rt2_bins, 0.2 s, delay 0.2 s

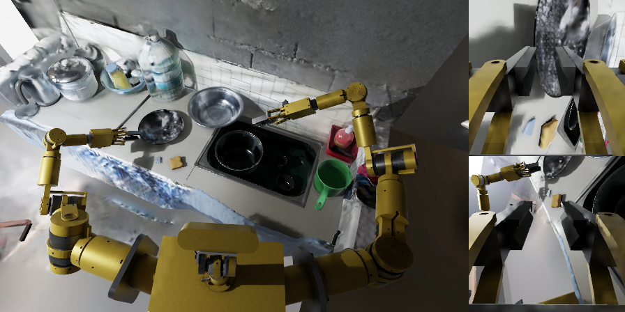R 552 -97 482, 3 85 -53, 39 -50 -78, 31. L 647 508 215, 54 -64 -55, 35 -42 84, 21. Camera -154 -31 1330, 54 2 -84, 6 -100 1

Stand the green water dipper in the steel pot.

0 128 128 128 128 128 128 165 123 133 133 128 128 128 193
